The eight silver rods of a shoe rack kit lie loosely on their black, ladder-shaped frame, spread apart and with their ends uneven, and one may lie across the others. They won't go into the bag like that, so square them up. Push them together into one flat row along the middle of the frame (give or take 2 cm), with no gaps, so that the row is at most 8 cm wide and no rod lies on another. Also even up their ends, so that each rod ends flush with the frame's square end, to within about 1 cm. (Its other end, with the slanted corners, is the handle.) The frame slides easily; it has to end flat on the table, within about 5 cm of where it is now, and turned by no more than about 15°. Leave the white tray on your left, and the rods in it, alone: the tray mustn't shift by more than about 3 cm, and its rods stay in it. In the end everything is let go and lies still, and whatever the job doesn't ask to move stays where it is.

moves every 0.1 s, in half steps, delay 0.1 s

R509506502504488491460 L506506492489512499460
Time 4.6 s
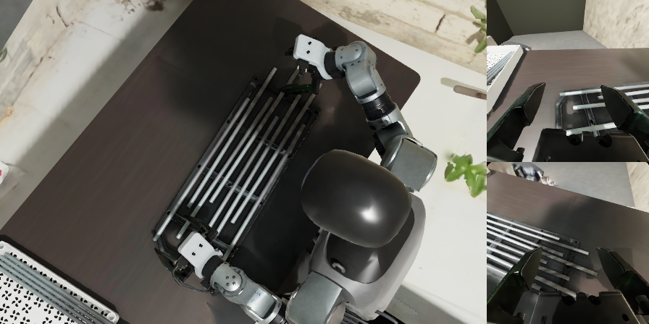C572 R519787393421561511517504598082e575771348 L464790304428532562566502575082e532781250

R519514503508474482460 L511510487476524496460
R526518506512464474460 L515514479467530494460
R526520504512462474460 L517514479467532492460
R526518504512462474469e531458533 L517512477467532494470
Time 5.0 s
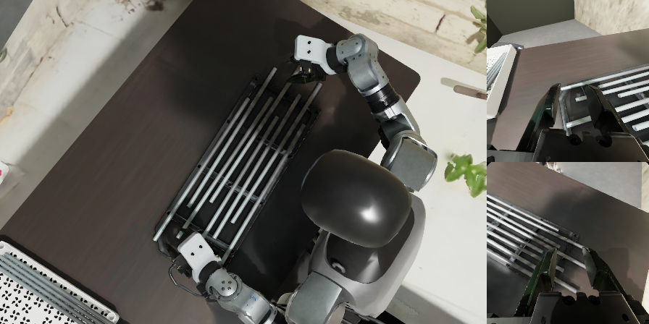C572 R523789394428569504503498600029e578768352 L465792302438542566576511564028e527779245

R526520504510462475485e529454534 L515512478467532494487
R526518504510462475500 L515512478467530494500
R523520502510462477500 L513512478467530492500
R524516506512462476500 L512510476467530494500
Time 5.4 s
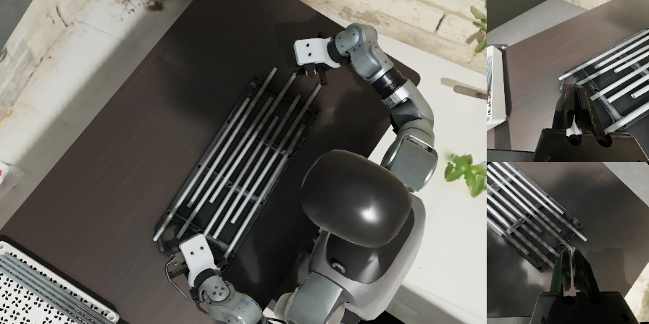C572 R527792395440580494479492597002e582760357 L468794298454558567588519544002e519774238

R527514509512462474500e505458526 L512512476467530494500
R530516511514464474500e503454526 L515514478467530492500
R529514509512464474500 L513512478467530492500
R524518504510464477500 L514516474465530493500
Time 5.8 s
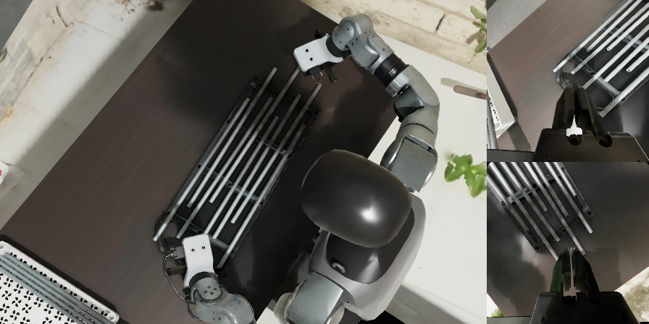C572 R532796395457589488456490589002e582754361 L471795295469572562595523521002e511767234

R527516509512464476500 L514516474465530493500
R532516512514464474500 L510514475466530494500
R532514512513464472500e488470516 L510514475466530494500
R533512514514464474500e488468516 L509514473466530494500
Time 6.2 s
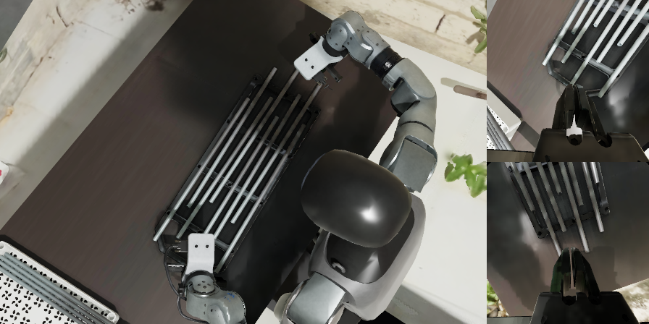C572 R535799395473595486435493576002e580751364 L474798291484585551598521496002e503759232

R534516512514466474500 L510512475466530494500
R531520508510466475500 L508512473466530496500
R530514513514466474500 L506512474466528496500
R524506512510478481500 L503510479477518498500
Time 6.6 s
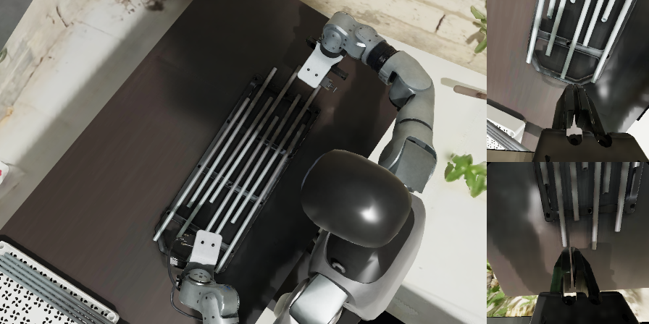C572 R540803396491599489419499559002e577748366 L477799288497594535595513473002e496753234

R517502508506490490500 L501510479477516500500
R506496509e500482506 L499508480477516500500
R502494508e502480506 L493504481478518502500
R500494506 L496506478477518500500
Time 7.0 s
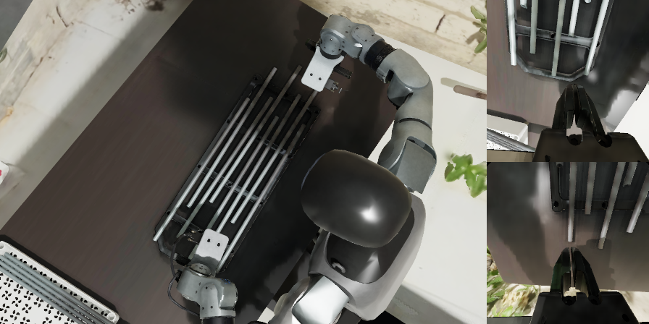C572 R543804397500600492414504552002e576747366 L479801286503597522591506459002e493750236

R497496503 L496506478478518502500
R498492509 L495506481476518502500
R498490509 L492504484482510503500
R498490509 L489500490491502504500
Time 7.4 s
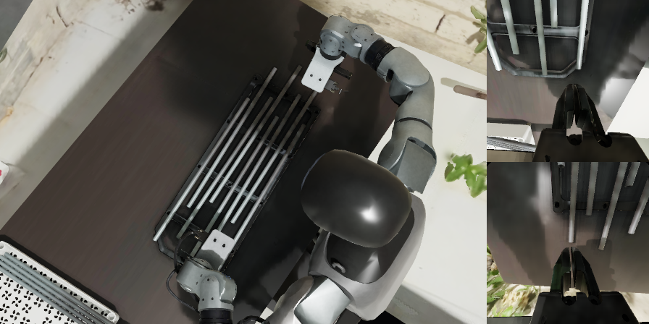C572 R543805396500600491414505551002e576746366 L481802284507599509585499447002e490748239

R499490511 L488498495
R499490511 L485494500
R499492511 L486494502
R498492509 L486494502
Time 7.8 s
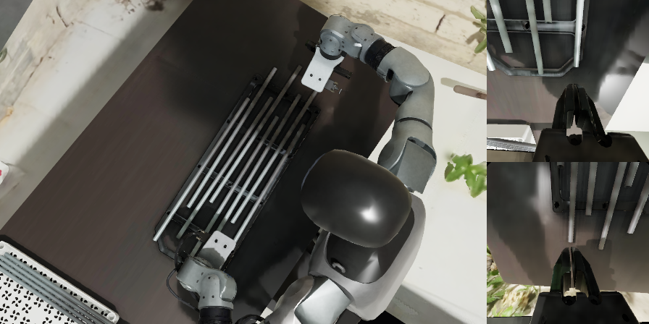C572 R543804396500600491414504551002e576746366 L481803283508600506584497446002e490748240

R499490511 L486494502
R498490509 L486494502
R498492509 L486494502
R498492509 L486494502
R500492508 L486494502
R500492508 L486494502
R500492508 L488494501
R501490510 L492496500
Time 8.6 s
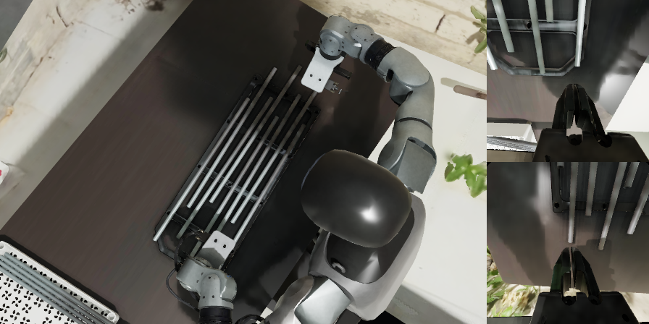C572 R543804396500600491414504551001e576746366 L481803283507600506585498447002e490748240

R501490510 L492496500
R498492509 L494496500
R498494509 L494498500
R498494507 L494498500
